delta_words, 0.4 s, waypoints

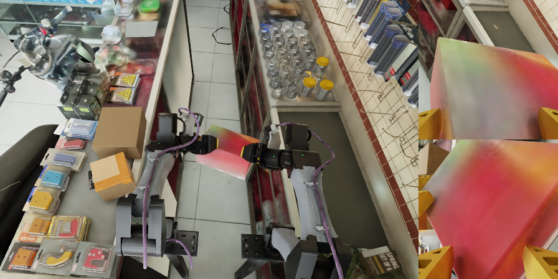R 147 730 420, -62 64 46, 75 66 9, 51. L 9 744 487, 76 48 44, 65 -57 -50, 73. Camera 926, 1 83 55, 100 -2 0

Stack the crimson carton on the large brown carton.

R left 54 up 48 away 22 tipaway 9 ccw 9 tipleft 4 close 1 L left 21 up 49 near 25 tipaway 3 cw 1 tipright 6 close 1
